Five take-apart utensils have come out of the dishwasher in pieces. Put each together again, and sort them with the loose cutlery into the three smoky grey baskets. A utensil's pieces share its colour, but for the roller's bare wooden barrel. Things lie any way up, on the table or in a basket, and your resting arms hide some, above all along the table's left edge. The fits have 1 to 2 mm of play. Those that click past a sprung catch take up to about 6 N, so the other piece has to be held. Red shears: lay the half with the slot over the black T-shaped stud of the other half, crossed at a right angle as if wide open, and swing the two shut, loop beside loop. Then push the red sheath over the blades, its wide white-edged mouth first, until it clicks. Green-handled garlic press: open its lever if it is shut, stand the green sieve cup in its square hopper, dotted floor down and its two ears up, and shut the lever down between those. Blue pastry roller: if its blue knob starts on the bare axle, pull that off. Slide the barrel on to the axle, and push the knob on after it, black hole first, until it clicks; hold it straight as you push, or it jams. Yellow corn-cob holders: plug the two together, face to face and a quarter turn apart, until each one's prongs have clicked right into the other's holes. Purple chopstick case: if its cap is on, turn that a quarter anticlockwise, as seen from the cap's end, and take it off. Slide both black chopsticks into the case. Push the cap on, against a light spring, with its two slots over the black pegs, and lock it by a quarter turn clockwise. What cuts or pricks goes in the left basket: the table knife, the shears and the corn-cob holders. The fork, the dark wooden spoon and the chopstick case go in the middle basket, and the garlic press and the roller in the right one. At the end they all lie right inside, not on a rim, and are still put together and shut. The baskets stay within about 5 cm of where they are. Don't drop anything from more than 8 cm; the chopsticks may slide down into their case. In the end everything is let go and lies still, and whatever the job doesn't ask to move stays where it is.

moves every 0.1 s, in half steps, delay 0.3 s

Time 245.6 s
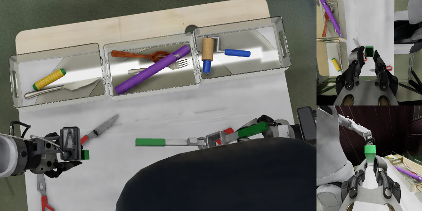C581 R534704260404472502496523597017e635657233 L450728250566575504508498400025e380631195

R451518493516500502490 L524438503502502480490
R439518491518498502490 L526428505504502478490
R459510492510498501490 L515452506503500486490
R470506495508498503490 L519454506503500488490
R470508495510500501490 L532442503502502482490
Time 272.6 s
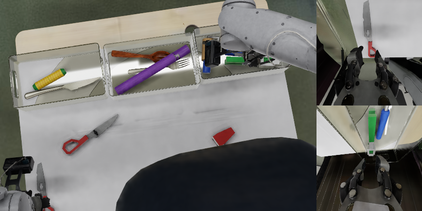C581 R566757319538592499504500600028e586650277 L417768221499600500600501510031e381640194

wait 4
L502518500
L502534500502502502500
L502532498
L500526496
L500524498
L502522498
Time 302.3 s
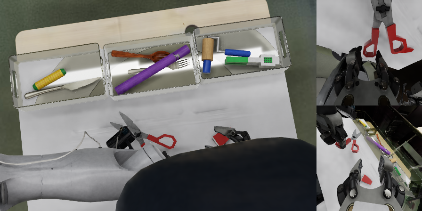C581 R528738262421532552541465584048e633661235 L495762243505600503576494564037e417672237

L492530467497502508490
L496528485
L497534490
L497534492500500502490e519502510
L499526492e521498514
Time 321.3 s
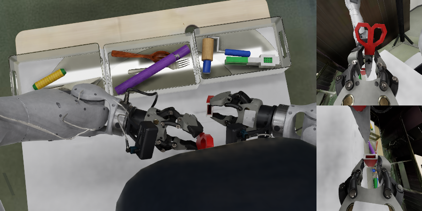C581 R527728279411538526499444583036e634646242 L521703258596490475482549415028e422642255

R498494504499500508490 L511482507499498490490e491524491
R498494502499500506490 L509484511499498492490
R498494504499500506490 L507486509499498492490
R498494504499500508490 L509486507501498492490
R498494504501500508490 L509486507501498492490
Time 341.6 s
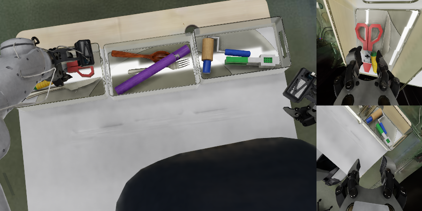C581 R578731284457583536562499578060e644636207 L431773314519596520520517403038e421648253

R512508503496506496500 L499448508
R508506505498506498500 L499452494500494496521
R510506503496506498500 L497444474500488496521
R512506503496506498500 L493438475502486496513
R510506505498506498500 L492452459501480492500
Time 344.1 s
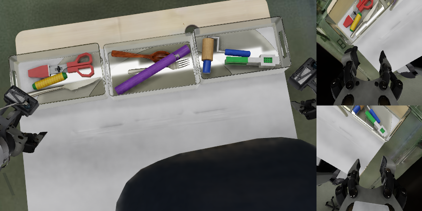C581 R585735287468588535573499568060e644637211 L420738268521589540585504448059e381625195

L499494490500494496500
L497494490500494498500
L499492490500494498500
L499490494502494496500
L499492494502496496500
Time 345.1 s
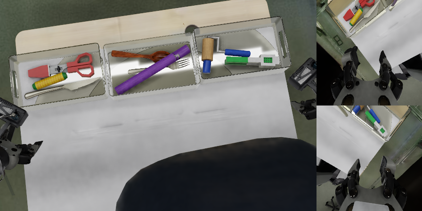C581 R585735287468588535573499568060e644637211 L418735262521588542589500455059e382636174

hold
hold
hold
hold
hold
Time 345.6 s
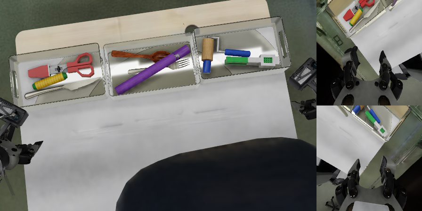C581 R585735287468588535573499568060e644637211 L419736262521588542589500455059e382636174

hold
hold
hold
hold
hold
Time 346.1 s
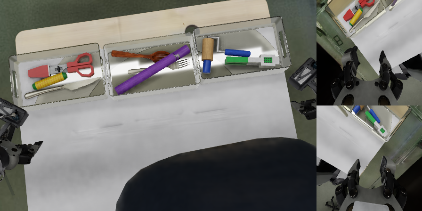C581 R585735287468588535573499568060e644637211 L419736262521588542589500455059e382636174

done
